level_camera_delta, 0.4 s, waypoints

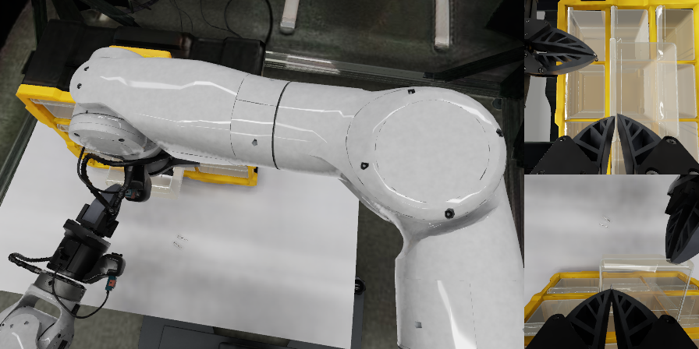R -170 612 266, -5 99 11, -99 -7 12, 1. L -257 650 236, 37 0 93, 0 100 0, 12. Camera 844, 0 93 38, 100 0 0

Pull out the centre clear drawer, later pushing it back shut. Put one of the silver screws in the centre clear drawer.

R457498506501500500499 L500500500500500500488
